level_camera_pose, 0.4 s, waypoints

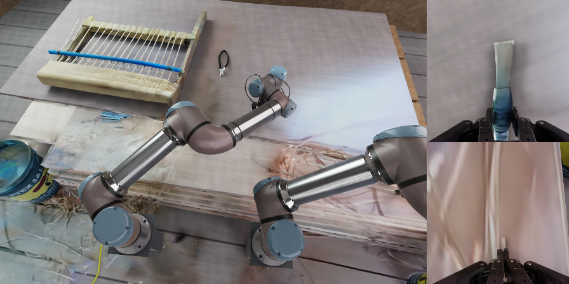R 889 1055 293, 0 100 0, -28 0 -96, 3. L 270 1058 708, -12 97 -20, 85 0 -53, 31. Camera 1107, 1 88 47, 100 -1 0
R722764323500600500472500404003 L567764427488597480585500447031

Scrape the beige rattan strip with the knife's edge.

R722764323500600500472500404000 L567765427488597480585500447000
